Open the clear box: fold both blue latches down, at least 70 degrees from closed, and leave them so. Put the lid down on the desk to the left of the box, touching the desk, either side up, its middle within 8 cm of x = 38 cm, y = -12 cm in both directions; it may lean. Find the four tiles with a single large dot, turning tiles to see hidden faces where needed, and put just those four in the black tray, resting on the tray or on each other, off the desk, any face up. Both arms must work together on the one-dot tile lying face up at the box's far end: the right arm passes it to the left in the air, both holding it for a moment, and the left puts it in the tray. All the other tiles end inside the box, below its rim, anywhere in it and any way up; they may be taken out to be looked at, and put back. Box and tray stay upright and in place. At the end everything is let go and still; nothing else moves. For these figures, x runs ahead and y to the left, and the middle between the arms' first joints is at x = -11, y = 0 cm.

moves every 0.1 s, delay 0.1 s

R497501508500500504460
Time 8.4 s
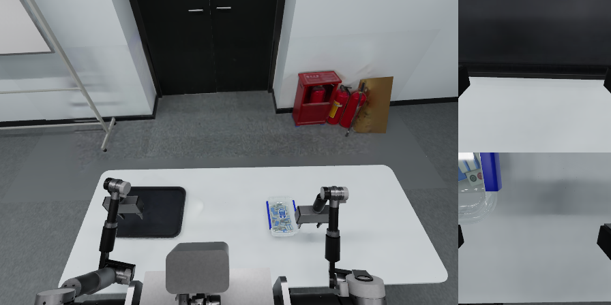C552 R588786362501600496600499503082e599771302 L376784373499600497600501501082e371766307

R495502519501500508460 L501503498
R490503532502501514460 L501503498
R487504541502501520460 L500502499
R487504541502501520474
R487503540502501519491
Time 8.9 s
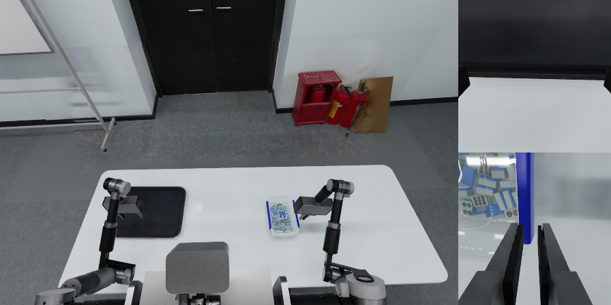C552 R582788375477597497597523502004e596769307 L376784373499600497600501501082e371766307

R493507525502501511500
R498511511501501504500
R501507504
R502502502
R502500502
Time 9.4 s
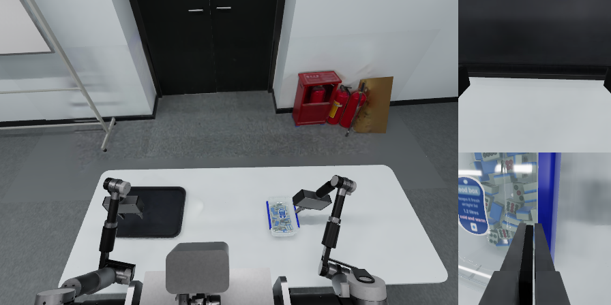C552 R579792384463593498593537502000e593768310 L376784373499600497600501502082e371766307

R502499502
R502499502
R502500502
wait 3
R499505500
R498511499
R498508498
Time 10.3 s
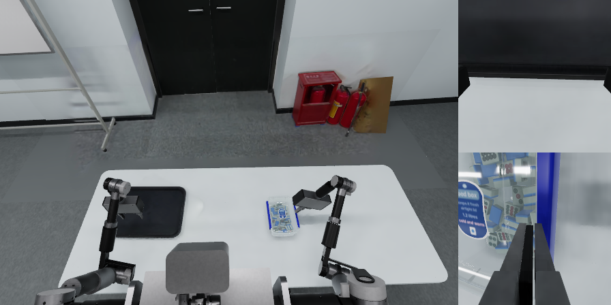C552 R579793384463593499593537501000e593768310 L376784373499600497600501502082e371766307

R499503499
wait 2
R501501500
R501501500
R502502500
R502502500
R502502500
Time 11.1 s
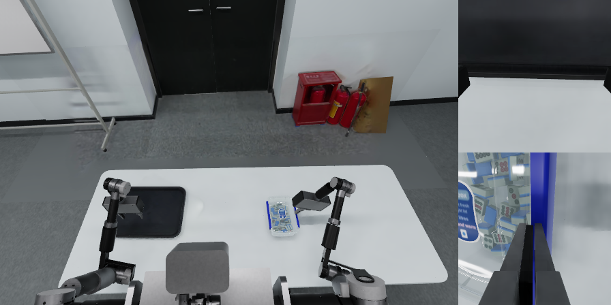C552 R579795384463593499593537502000e593769309 L376784373499600497600501502082e371766307

R501502500
R500503500
R500503500
R500500500
hold
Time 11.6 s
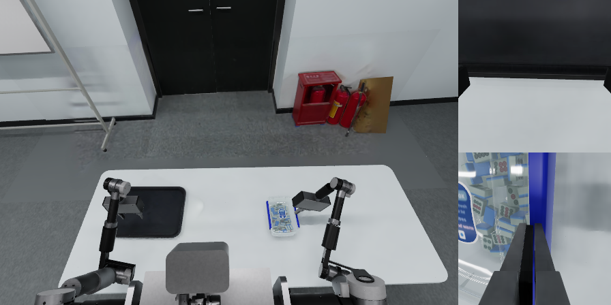C552 R579795384462593499593538502000e593769309 L376784373499600497600501502082e371766307

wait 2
R502500500
R503500500
R504502500
R505503500
R507505500
R510507500
R510509499
R509510499
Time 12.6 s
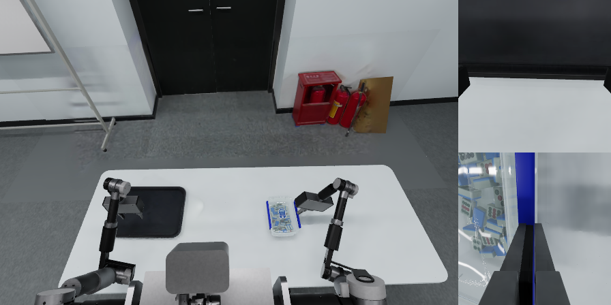C552 R583797384462593500593538502000e595769308 L376784373499600497600501502082e371766307

R506513499
R504514500
R502509499
R501504499
hold
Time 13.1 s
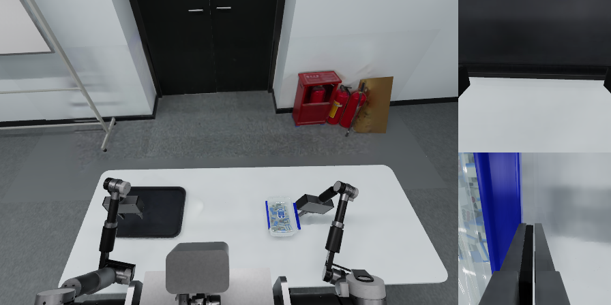C552 R585803384462593499593538502000e596769306 L376784373499600497600501502082e371766307

R501500500
R503489500
R505480500
R497472501500500498500
R490465502500500496500
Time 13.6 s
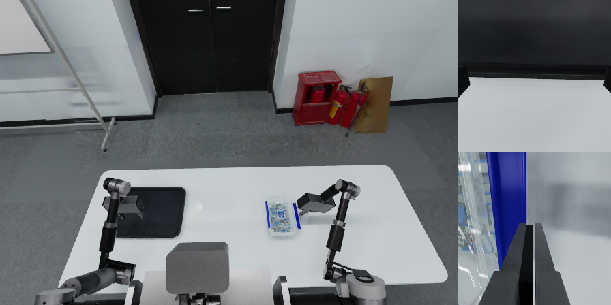C552 R586796383464593498593536501000e594768309 L376784373499600497600501502082e371766307

R467475503501500485500
R447487502501500476500
R437494501500498472500
R438497502500499470500
R442503502500499470500
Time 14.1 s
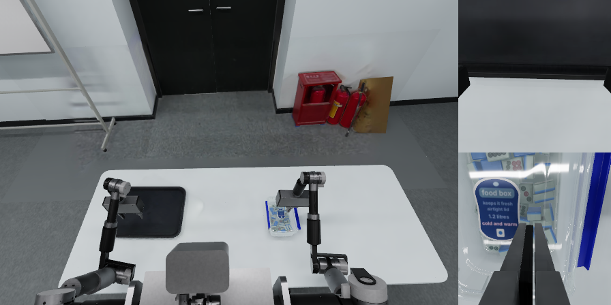C552 R562789383506600499600494500000e581766315 L376784373499600497600501502082e371766307

R445507502500498469500
R465510500500498480500
R482513500500498491500
R495509500500500496500
R499503500
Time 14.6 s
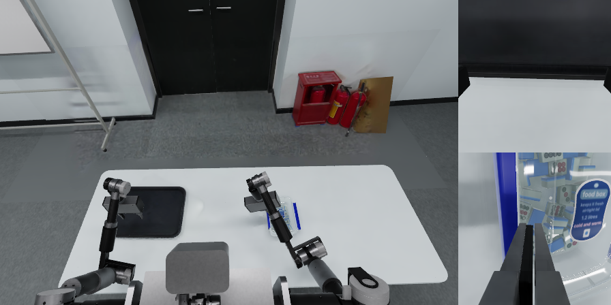C552 R546793383537593501593463502000e567763319 L376784373499600497600501502082e371766307

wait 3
R499500500
R498500500
R498501500
R498501500
R497501500
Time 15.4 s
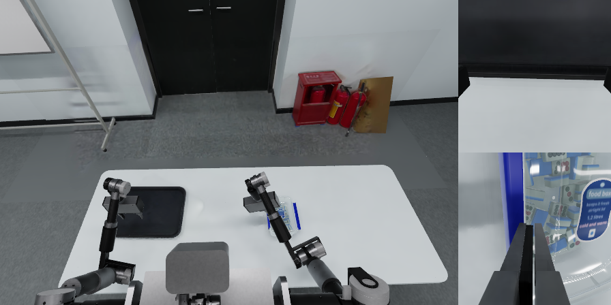C552 R545794383537593500593463502000e566763319 L376784373499600497600501502082e371766307

R498500500
R499501500
R499502500
R499502500
R499502500
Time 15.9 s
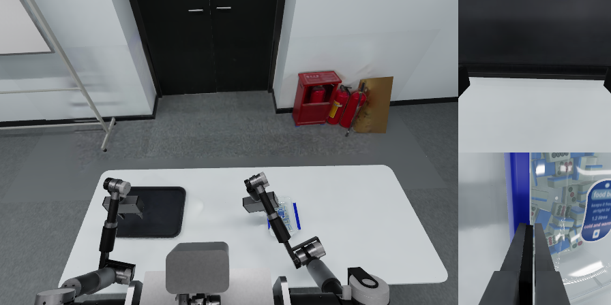C552 R544795383537593501593463502000e565763319 L376784373499600497600501502082e371766307

R499502500
R499502500
R499502500
R500503500
R500503500
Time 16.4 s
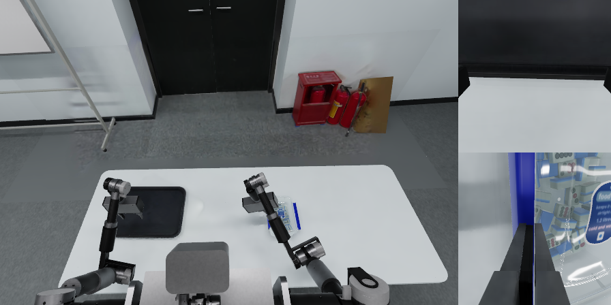C552 R544795383538593501593462502000e565763319 L376784373499600497600501502082e371766307

R500500500
R500500500
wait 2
R498500500
R497501500
R496502500
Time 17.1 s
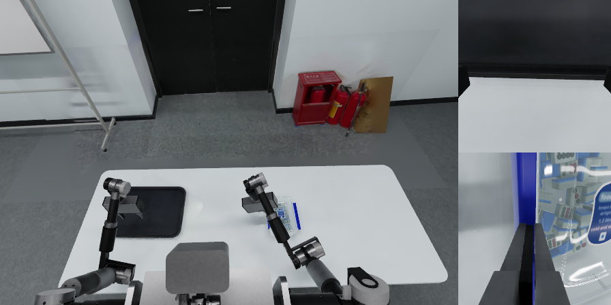C552 R543795383538593501593462502000e564763319 L376784373499600497600501502082e371766307

R495503500
R493505500
R491506500
R491508500
R491510500
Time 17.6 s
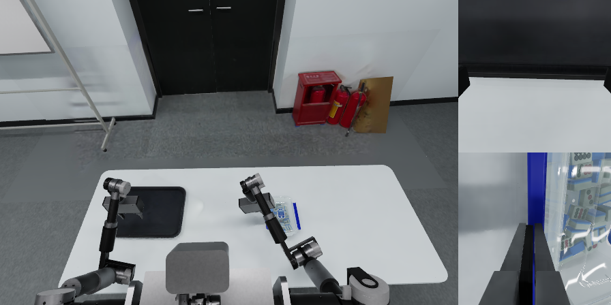C552 R539798383537593501593463502000e562762318 L376784373499600497600501502082e371766307

R494513499
R497514499e504502499
R499509499e506501501
R501503501
R499499501
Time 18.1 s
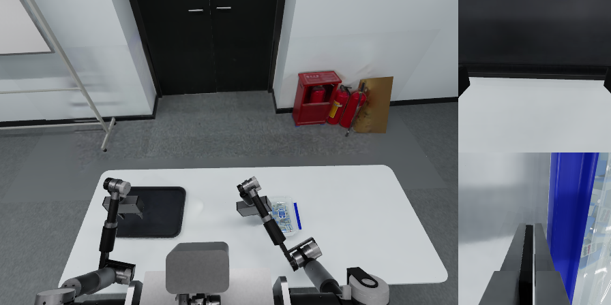C552 R537804383538593501593462502000e562763318 L376784373499600497600501502082e371766307

R499498500
R498487500
R497477500
R504472501501500507500
R510470501501500514500
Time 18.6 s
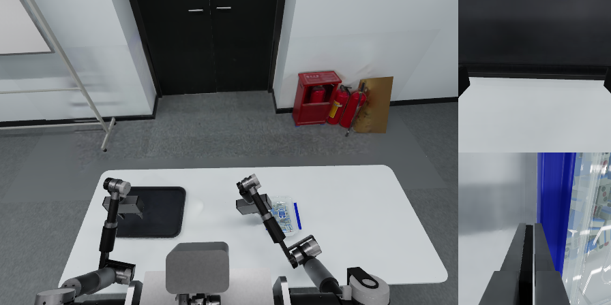C552 R537797383536593501593464502000e563762319 L376784373499600497600501502082e371766307

R519485501500501522500
R521499500500501528500e533514484
R517509499500501519500
R510514500500501508500
R502509499
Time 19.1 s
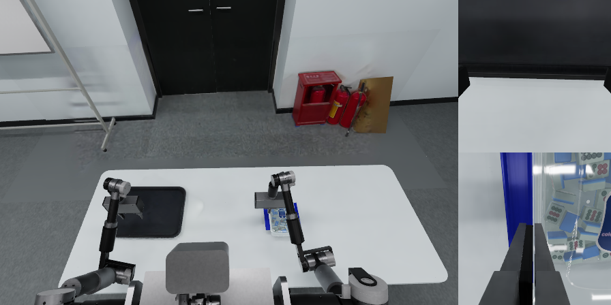C552 R544794383500600500600500502000e574766315 L376784373499600497600501502082e371766307

R501502499
hold
hold
R501501500500500500523
R502501500500500500523
R503500500500500500508
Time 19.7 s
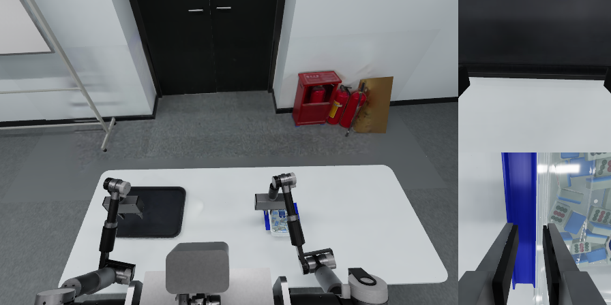C552 R544795383500600499600500502019e574767314 L376784373499600497600501502082e371766307

R503501500
R502501500
R502501500
R502502499
R502502499
